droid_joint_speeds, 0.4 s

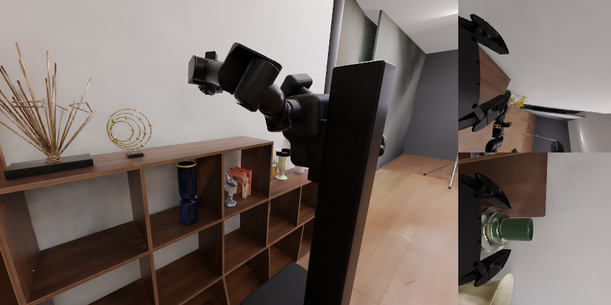R joints 50 -22 -11 -129 -23 -14 13, 351 -257 287, 95 31 -4, 31 -95 0, 105. L joints 103 56 133 -133 110 21 -39, 343 247 679, 58 -79 -18, -80 -59 0, 105. Camera -498 862 614, 76 -60 -24, -62 -79 0

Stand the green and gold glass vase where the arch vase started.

done
